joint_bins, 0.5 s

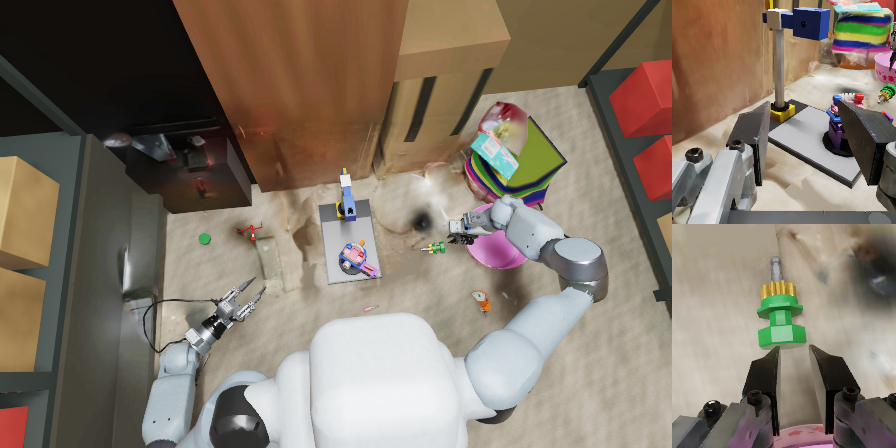R joints 0 37 -82 55 30 12 -43, 445 -392 98, 5 34 -94, 100 -8 3, 19. L joints 102 -47 -36 -88 -40 -34 51, 315 263 286, 66 -74 -11, -74 -67 0, 43. Camera 51 38 1493, 34 -2 -94, -11 -99 -1

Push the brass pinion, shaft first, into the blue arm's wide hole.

125 133 126 117 126 135 126 47 128 128 128 128 128 128 128 107
